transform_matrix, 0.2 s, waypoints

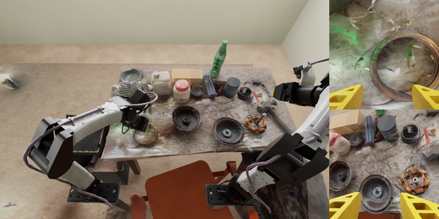R 299 -437 310, 63 24 -74, 1 -96 -30, 41. L 280 122 97, 28 -2 -96, -26 -96 -6, 49. Camera -128 -23 835, 56 2 -83, 2 -100 -1
right matrix: 0.778 0.013 0.629 0.299 -0.176 -0.955 0.238 -0.437 0.604 -0.296 -0.740 0.310; gripper: 0.041
left matrix: 0.922 -0.265 0.282 0.280 -0.270 -0.963 -0.020 0.122 0.277 -0.058 -0.959 0.097; gripper: 0.049

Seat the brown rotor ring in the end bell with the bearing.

right matrix: 0.808 -0.005 0.589 0.299 -0.208 -0.938 0.278 -0.439 0.551 -0.347 -0.759 0.290; gripper: 0.042
left matrix: 0.910 -0.263 0.321 0.282 -0.273 -0.962 -0.013 0.129 0.312 -0.076 -0.947 0.108
